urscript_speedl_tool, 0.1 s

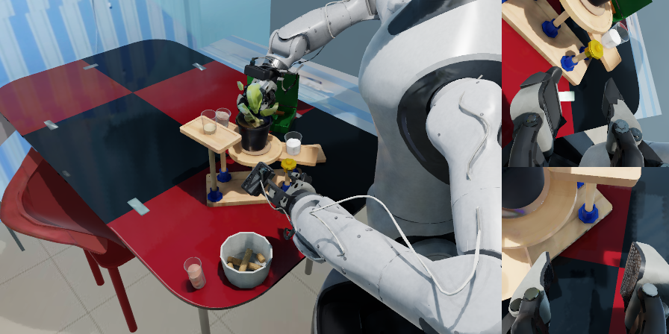R -6 658 1068, -48 61 -63, -82 -5 58, 64. L 80 634 720, -21 35 91, 59 -70 40, 35. Camera 851, 0 63 78, 100 0 0

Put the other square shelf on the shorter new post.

speedl(in_tool([-0.269, -0.102, -0.057, -0.28, -0.91, 0.85]), a=5) # right
rq_move(37) # right
speedl(in_tool([-0.063, 0.001, 0.003, -0.06, 0.08, -0.90]), a=5) # left
rq_move(182) # left
